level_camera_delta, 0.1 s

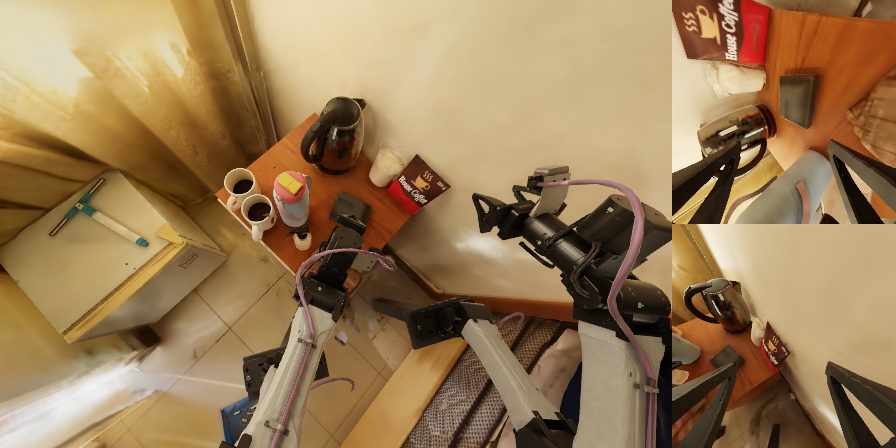R 381 424 178, -18 56 81, 98 -1 22, 90. L 96 607 135, 30 68 67, -28 73 -62, 88. Camera 743, 11 96 24, 99 -11 0

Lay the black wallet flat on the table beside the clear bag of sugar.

R500500500500500500500 L500497500500500500501
